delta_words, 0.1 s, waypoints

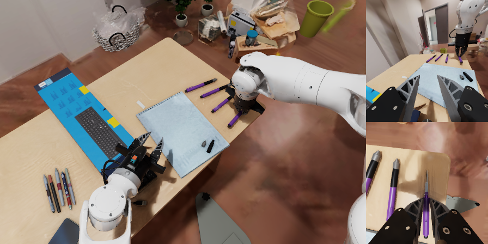R 218 737 496, 11 98 14, 76 1 -65, 14. L -84 632 336, 36 27 90, 90 18 -41, 36. Camera 763, 0 85 53, 100 0 0

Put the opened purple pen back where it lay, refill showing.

R right 2 down 13 tipaway 0 close 14 L right 1 tipaway 0 open 1
